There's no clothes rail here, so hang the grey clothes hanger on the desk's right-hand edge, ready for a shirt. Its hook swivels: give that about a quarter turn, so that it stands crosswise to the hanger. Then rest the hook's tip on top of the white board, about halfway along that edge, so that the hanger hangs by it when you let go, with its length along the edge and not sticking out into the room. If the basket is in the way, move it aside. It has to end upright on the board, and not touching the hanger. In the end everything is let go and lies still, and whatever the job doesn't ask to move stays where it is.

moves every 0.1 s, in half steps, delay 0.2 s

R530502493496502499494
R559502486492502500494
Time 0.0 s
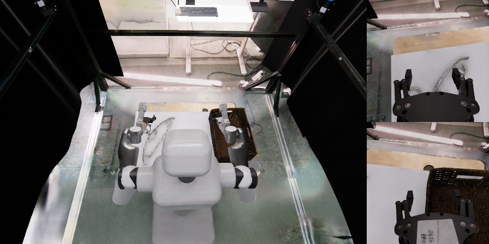C561 R565768410485556581598499519070e595761287 L455768407510557582599499489070e434761282

R574500486490504499500
R576500486492506497493
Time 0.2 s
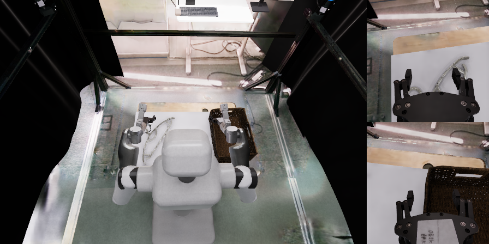C561 R568769409485558580598500519067e596761287 L455768407510557582599499489070e434761282

R575500485492504497494e554472489
R574502483492504497500e561466488
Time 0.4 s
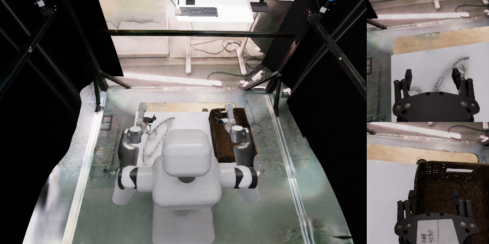C561 R575769408486561578598500517064e600759286 L455768407510557582599499489070e434761282

R581504485490506496493
R579504484489506497494
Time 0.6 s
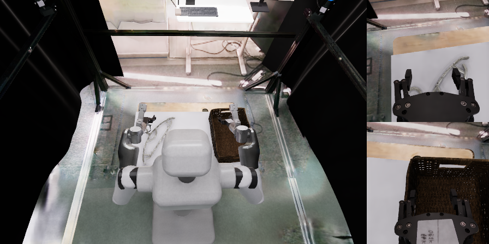C561 R581769406486563576599501517060e605757285 L455768407510557582599499489070e434761282

R575502485490504499500
R575506485492504497495e558452485
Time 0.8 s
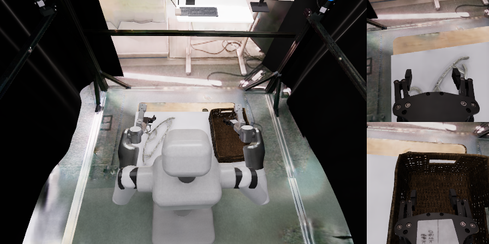C561 R589769405488566574599501515056e609754284 L455768407510557582599499489070e434761282

R576510484489504497495e561444482
R578512482489504494500
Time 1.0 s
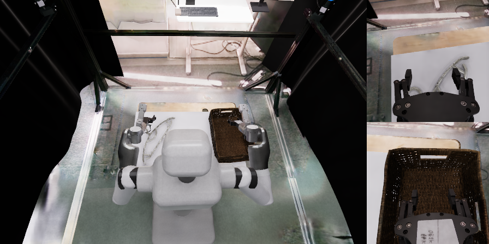C561 R595769403489568572599501514053e613750283 L455768407510557582599499489070e434761282

R575516485492504497500
R572522485490504499500
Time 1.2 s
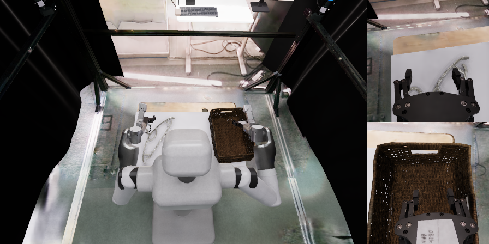C561 R603770401490571569599501513050e619745281 L455768407510557582599499489070e434761282

R567524485490506499500e545442486
R542514492494504497500e540446489
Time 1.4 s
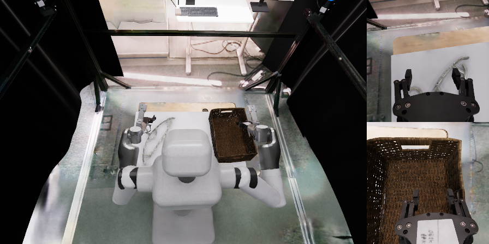C561 R609772400491573567599501512049e623741279 L455768407510557582599499489070e434761282

R540516489494502494500
R535514490496502499500
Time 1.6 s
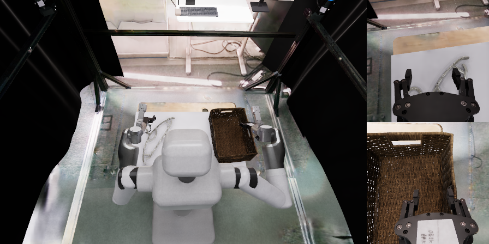C561 R615774399492575566599501510049e626737278 L455768407510557582599499489070e434761282

R534512492494502500500
R527510493e523462497
